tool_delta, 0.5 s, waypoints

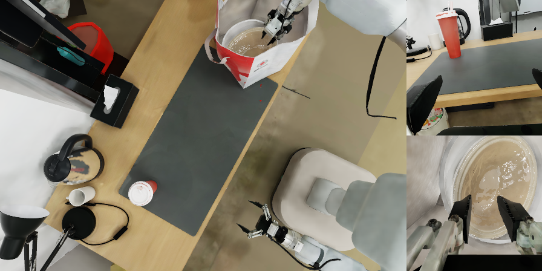R 239 875 413, -22 96 -17, -73 -4 68, 29. L 153 963 -260, -86 6 50, 50 7 86, 98. Camera 1063, 0 100 5, 100 0 0

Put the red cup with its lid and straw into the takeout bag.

R617520372481505499501 L522407585486481500500
